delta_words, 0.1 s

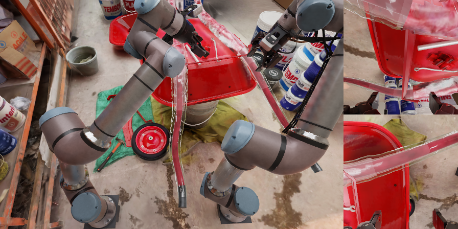R 342 488 588, -28 96 6, 22 12 -97, 79. L 132 442 631, 69 68 24, -22 -12 97, 80. Camera 1275, 0 83 56, 100 0 0

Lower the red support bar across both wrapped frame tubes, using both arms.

done
